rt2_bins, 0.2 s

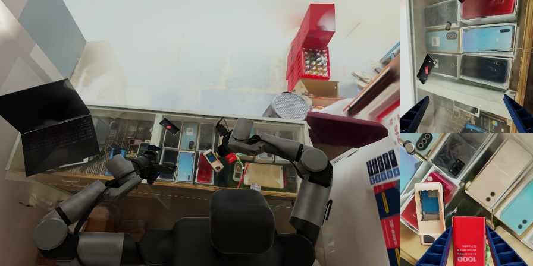R 433 -46 69, 17 12 -98, 58 -82 0, 45. L 356 267 138, 46 -26 -85, -87 2 -49, 101. Camera 0 56 1172, 43 3 -90, 2 -100 -2

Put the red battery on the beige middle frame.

0 128 128 127 128 128 127 168 128 128 128 128 128 128 0
